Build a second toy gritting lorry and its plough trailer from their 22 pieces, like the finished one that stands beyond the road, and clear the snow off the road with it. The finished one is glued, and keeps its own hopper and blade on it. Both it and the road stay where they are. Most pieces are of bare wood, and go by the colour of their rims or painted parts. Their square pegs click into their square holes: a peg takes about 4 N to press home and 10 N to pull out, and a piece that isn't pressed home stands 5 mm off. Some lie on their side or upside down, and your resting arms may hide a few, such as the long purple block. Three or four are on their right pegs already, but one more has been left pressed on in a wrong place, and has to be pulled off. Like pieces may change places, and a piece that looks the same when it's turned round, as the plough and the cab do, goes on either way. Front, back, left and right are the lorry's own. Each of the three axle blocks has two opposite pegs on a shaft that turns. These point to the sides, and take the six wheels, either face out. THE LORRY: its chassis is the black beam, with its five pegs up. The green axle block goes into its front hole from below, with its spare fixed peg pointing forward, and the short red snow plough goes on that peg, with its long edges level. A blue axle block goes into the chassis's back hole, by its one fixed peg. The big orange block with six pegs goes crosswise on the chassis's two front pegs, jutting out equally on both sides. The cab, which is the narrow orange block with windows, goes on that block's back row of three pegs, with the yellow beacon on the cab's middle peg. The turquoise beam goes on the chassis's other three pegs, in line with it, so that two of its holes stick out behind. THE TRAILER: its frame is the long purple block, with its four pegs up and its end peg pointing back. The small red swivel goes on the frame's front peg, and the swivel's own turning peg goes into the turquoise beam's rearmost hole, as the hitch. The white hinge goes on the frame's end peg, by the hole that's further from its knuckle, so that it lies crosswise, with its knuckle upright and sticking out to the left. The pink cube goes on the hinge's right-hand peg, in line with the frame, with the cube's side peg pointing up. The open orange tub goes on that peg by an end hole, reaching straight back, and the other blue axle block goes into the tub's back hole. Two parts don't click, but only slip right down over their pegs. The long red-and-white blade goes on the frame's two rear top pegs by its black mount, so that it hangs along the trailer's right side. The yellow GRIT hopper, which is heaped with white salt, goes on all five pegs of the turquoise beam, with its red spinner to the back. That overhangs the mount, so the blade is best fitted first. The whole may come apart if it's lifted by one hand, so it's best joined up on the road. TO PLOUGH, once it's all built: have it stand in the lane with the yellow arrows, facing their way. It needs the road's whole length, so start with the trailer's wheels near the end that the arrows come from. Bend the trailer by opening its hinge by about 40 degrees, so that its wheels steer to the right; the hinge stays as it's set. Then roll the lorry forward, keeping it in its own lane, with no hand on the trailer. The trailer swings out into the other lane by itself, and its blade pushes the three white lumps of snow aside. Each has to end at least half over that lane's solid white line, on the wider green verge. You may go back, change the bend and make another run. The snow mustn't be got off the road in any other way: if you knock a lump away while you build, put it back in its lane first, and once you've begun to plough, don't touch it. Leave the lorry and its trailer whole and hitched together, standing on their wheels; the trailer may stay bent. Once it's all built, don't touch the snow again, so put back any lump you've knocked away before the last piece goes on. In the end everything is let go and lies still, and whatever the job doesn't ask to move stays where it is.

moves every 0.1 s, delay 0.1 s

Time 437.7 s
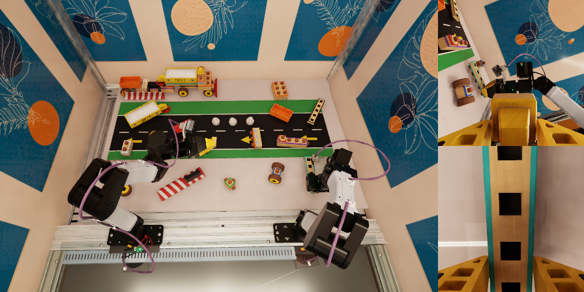C560 R594728337501597524600499500031 L497682359598498517503405468030

R498508500
R499506500
R499504499
R498503500
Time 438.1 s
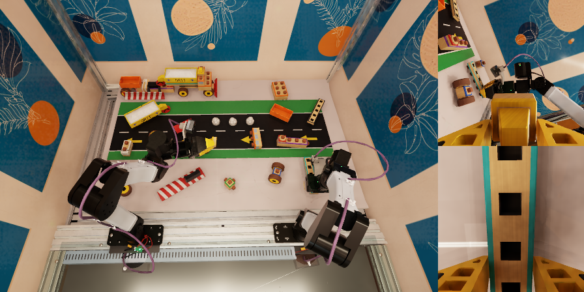C560 R594729337501597524600499500031 L497682359598498517503405468030

R498502499
R498502499
R498503498
R497503499
R497503499
R498503498
R498503498
R498503498
R497503498
R497503498
R497503498
R498503498
R498503498
R498502498
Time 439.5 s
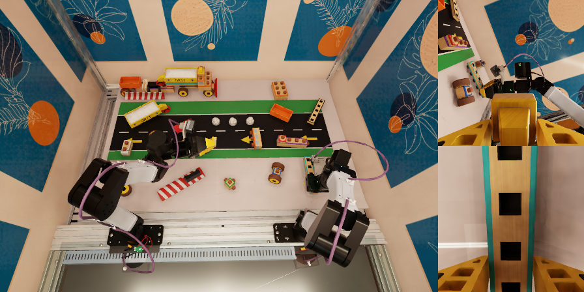C560 R595729337501597524600499500031 L497682359598498517503405468030

R498502498
R498502498
R498502498
R497502499
R497502499
R498501499
R498501499
R498501499
R498501499499500501535
R498501499499500502535
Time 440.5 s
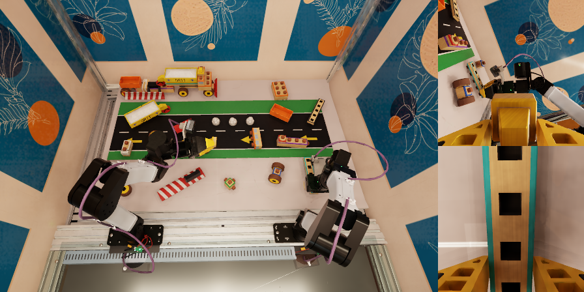C560 R594730337501597524600499500036 L497682359598498517503405468030

R498501499499500502529
R498501499
R498501500
R498500500
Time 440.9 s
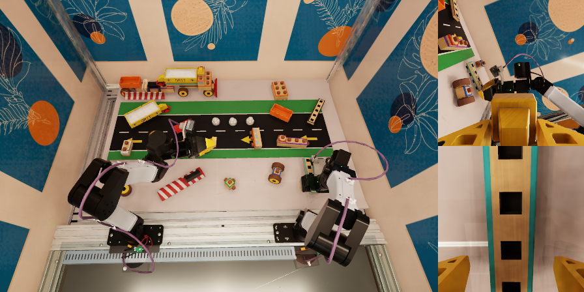C560 R594730337500597523600500500065 L497682359598498517503405468030

R498500500
R498491498
R498483496
R497472501501499500500
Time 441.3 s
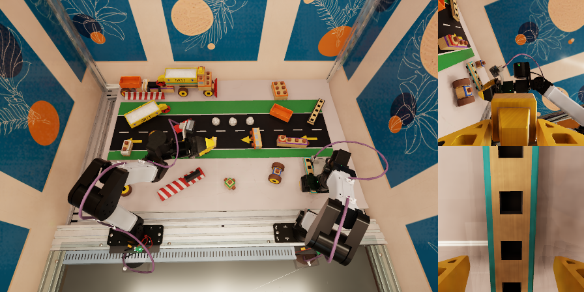C560 R594730336500597523600500500065 L497682359598498517503405468030

R497462508504498498500
R492462520507498497512
R486467526507499496512
R486475526506501496506
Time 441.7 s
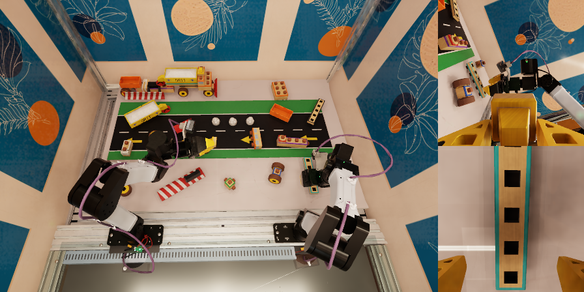C560 R592720342502596530600496505076 L497682359598498517503405468030

R486476528507503497500
R485477531508505498500
R484477536510504498500
R481478539511505498500
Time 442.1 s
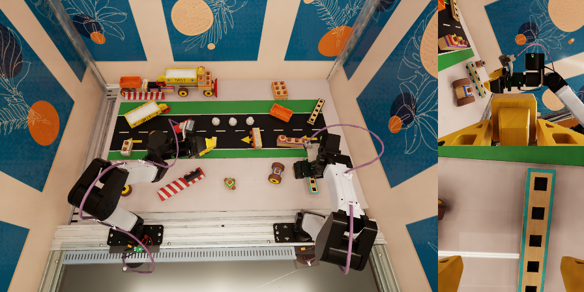C560 R585716350502594534600495508076 L497682359598498517503405468030

R478478540511505499500
R476479540511505500500
R474481539511506501500
R472484538510506502500
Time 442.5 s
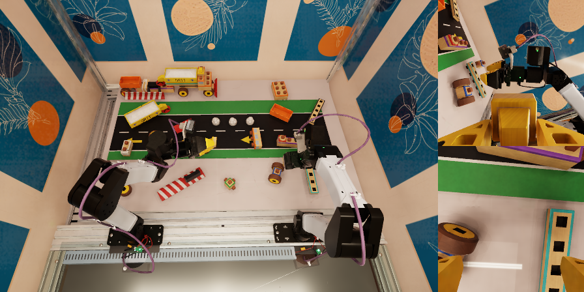C560 R576713359502592539600495508076 L497682359598498517503405468030

R470485536509505502500
R467487535509505502500
R465489533509505502500
R464491531508505503500
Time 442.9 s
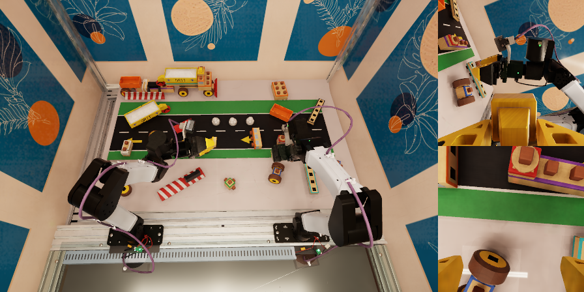C560 R564713366500591542599496509076 L497682359598498517503405468030

R464494528508506503500
R462495527508505503500
R465495524507505503500
R468496522507505503500
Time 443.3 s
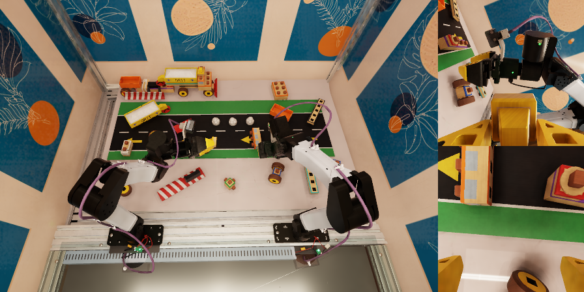C560 R552715371498590543599498510076 L497682359598498517503405468030

R473496521507505503500
R476496519506505502500
R483498519506504502500
R489499520506504501500
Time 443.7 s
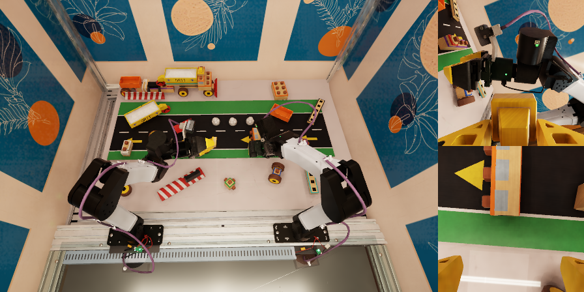C560 R545718373497590543600499509076 L497682359598498517503405468030

R493500519506504501500
R494500517505503501500
R494499516505502501500
R495499515505502501500
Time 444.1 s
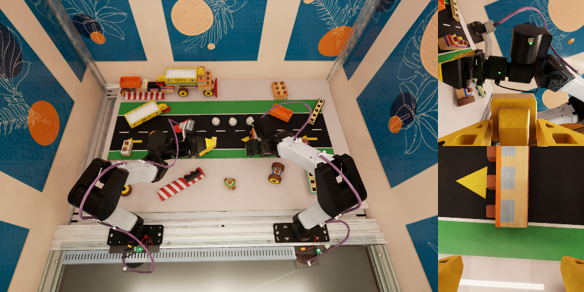C560 R544720376497589545600500507076 L497682359598498517503405468030

R496501515505502500500
R497499513504502500500
R498499511504502500500
R499498510504502500500
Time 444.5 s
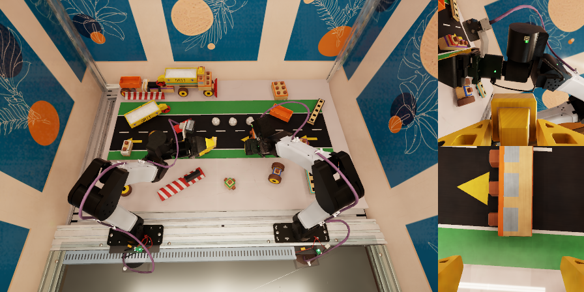C560 R543722377497589545600500507076 L497682359598498517503405468030

R499498510504502500500
R500499509503502499500
R500499507502502499500
R500499507502502499500
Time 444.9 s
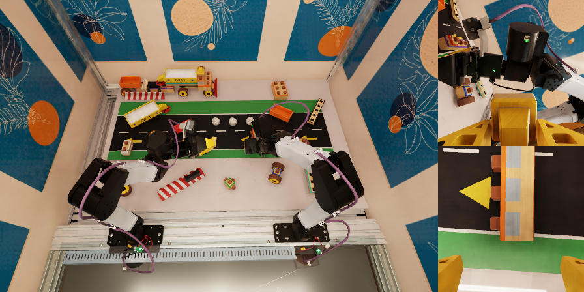C560 R542722378496589546600500507076 L497682359598498517503405468030

R501498507502502499500
R501498507502502499500
R500498507503502499500
R500497507503502499500
R500497507503502499500
R500497507502502499500
R500498507502502499500
R500498507502502499500
R500497507502502500500
R500496507503502500500
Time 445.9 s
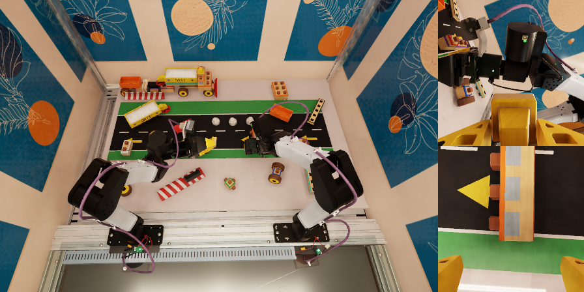C560 R542722378497589546600500507076 L497682359598498517503405468030

R500496507503502500500
R500496507503502500500
R500496507503502500500
R500496507503502500500
R501497506502502499500
R500497505
R500498504
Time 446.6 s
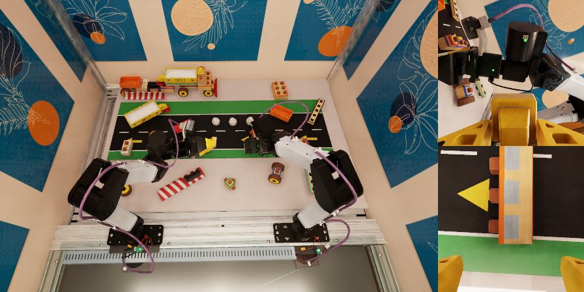C560 R543722379498588547600500506076 L497682359598498517503405468030

R499497504
R499497504
R498497504
R498497504
R498497504
R498496504
R498496504
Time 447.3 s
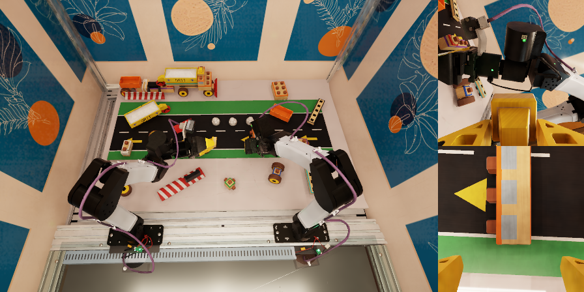C560 R543722379498588547600499505076 L497682359598498517503405468030

R499497503
R499498502
R499498502
R497504506501500499500
R495510511502500498500
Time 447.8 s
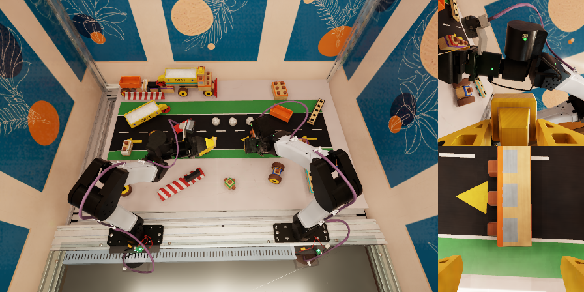C560 R543722380498588548600499505076 L497682359598498517503405468030

R495509511
R495507511
R496504511
R496505511
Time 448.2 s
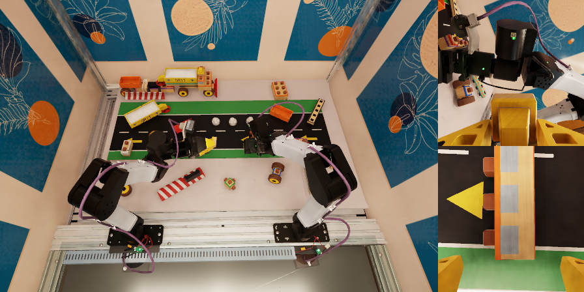C560 R542726382500588548600497505076 L497682359598498517503405468030

R497506510
R498505509
R499505509
R499503508
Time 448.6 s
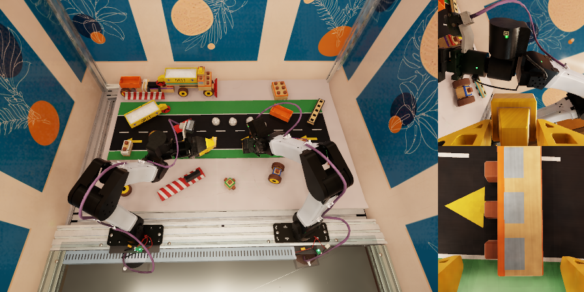C560 R542729384500588548600498505076 L497682359598498517503405468030

R499503507
R499504507
R500502506
R500501505
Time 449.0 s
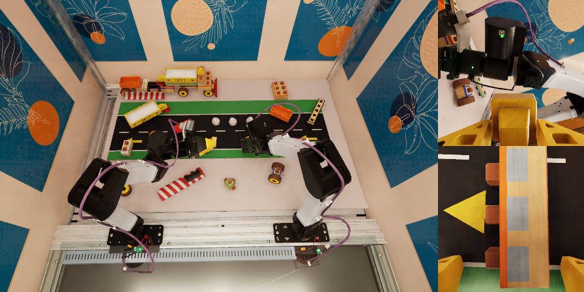C560 R541731385500587549600498505076 L497682359598498517503405468030

R501499504
R501499504
R501499504
R501499503
R501500503
R501500503
R501500503
R501500503
R501500503
R501500502
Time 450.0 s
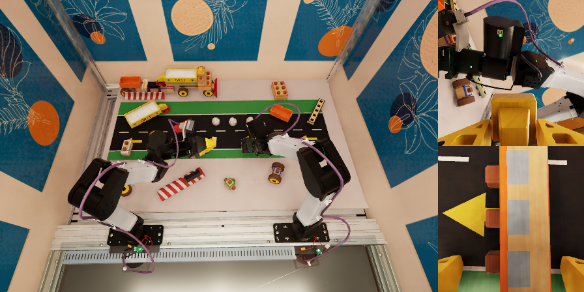C560 R541731385500587549600498505076 L497682359598498517503405468030

R500499502
R499498502
R499498501
hold
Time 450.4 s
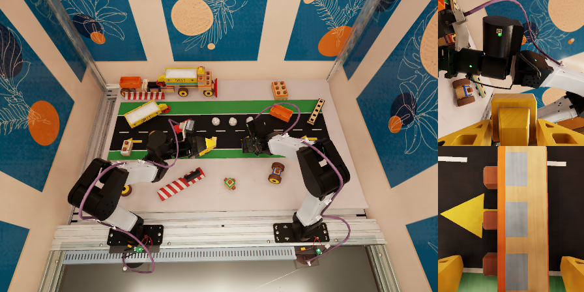C560 R541731386500587549600497505076 L497682359598498517503405468030

hold
R500499500500500499460
R500499500500500499460
R500500500500500500460
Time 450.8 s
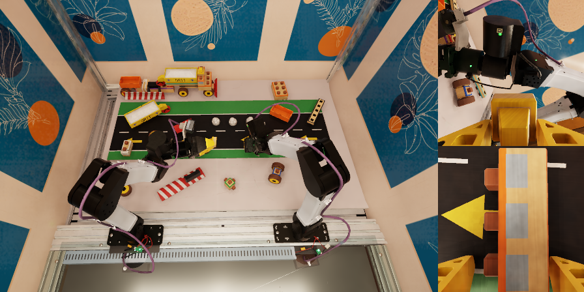C560 R541731386500587549600497505043 L497682359598498517503405468030

R500500500500500500460
R500500500500500500460
R500500500500500500460
hold
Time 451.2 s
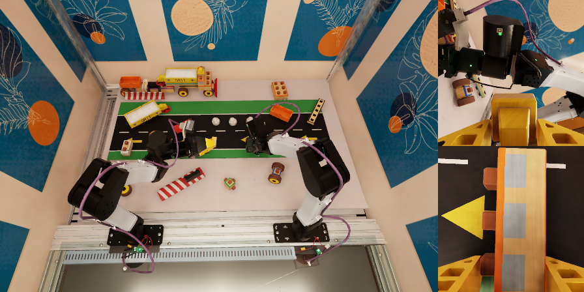C560 R541731386500587549600497505043 L497682359598498517503405468030

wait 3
R500491500 L492500501
R500483500 L483499503
R500473498497498500490 L487499504507500502490
R501465494495496500490 L496499500514501504490
R502462485490492502490 L506499496521503506490
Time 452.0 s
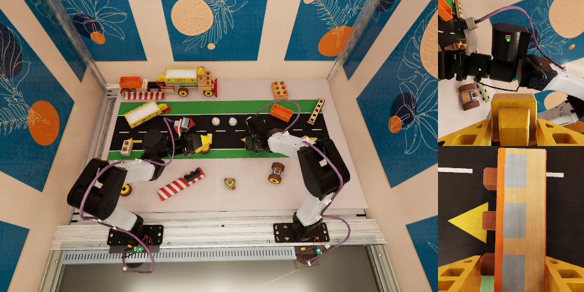C560 R541726388500588548600496506043 L493682362598498521506407464031

R502462476486488505490 L510499497525503508490
R501462467483485507490 L512498499527502509490
R500463460480482509490 L515496500528502509490
R498461454479481511490 L516495500528502509490
